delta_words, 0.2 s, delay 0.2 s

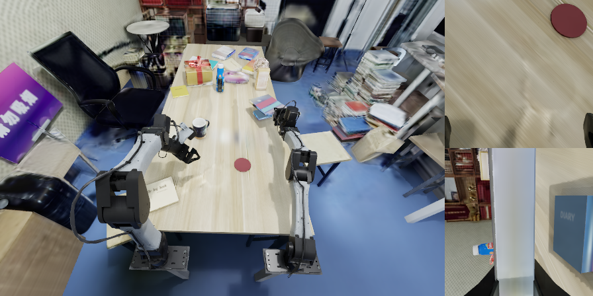R 337 679 861, -13 19 97, 7 98 -18, 18. L -125 637 502, 53 77 36, 71 -16 -69, 97. Camera 802, 2 77 64, 100 -3 0

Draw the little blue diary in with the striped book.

R left 1 down 8 away 1 tipnear 1 tipright 1 close 18 L down 3 tipnear 1 open 1
